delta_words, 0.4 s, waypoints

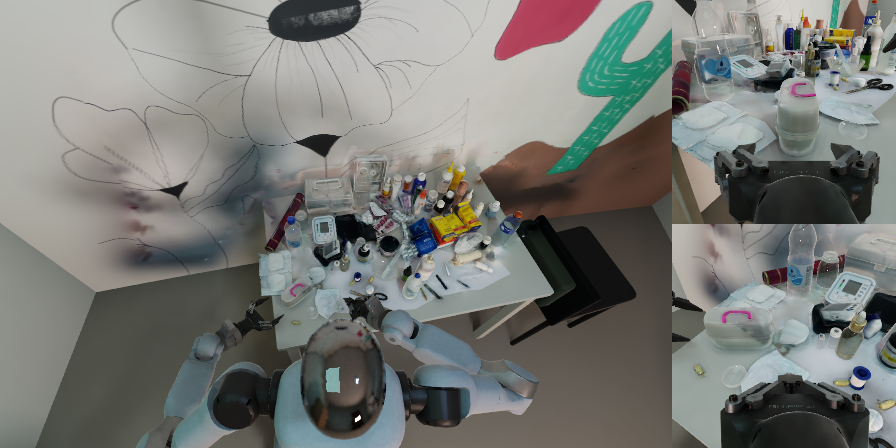R 50 1285 469, -51 66 55, 73 0 68, 0. L -216 1364 468, 67 37 65, 70 0 -72, 92. Camera 1410, 1 85 53, 100 -1 0

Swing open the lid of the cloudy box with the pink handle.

R left 21 down 4 away 7 ccw 1 L right 0 close 1
